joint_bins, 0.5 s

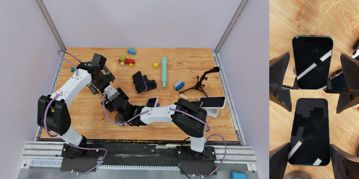R joints 70 109 64 24 32 -3, 262 144 128, 77 56 -30, 63 -74 22, 71. L joints -19 91 75 -53 -10 -57, 330 195 138, 40 4 -92, 60 -76 23, 91. Camera -182 2 959, 51 2 -86, 2 -100 -1

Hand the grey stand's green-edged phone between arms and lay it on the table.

128 128 128 128 128 128 140 128 127 127 129 128 127 214
